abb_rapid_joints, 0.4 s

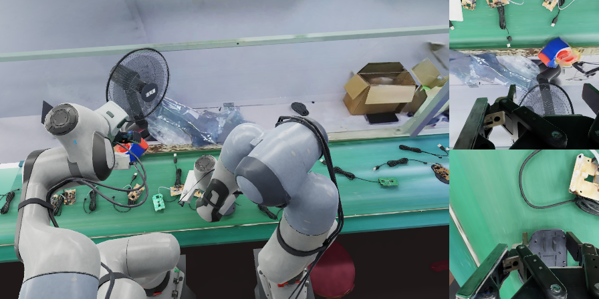R joints 32 7 9 -160 -8 166 153, 274 17 17, 0 -1 -100, 97 -26 0, 54. L joints 4 -62 6 -158 2 125 9, 352 288 404, 47 1 -88, 1 100 1, 88. Camera -194 -30 1113, 56 -2 -82, -7 -100 -3
T_ROB_R: MoveAbsJ [31.6,6.9,8.6,-160.5,-8.0,166.4,153.1], vmax, fine, tool0;
T_ROB_R: g_MoveTo 53.9;
T_ROB_L: MoveAbsJ [3.9,-61.9,6.3,-158.2,1.8,125.5,8.6], vmax, fine, tool0;
T_ROB_L: g_MoveTo 88.0;

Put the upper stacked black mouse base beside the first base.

T_ROB_R: MoveAbsJ [33.0,8.3,8.1,-159.2,-5.8,166.9,152.8], vmax, fine, tool0;
T_ROB_R: g_MoveTo 13.9;
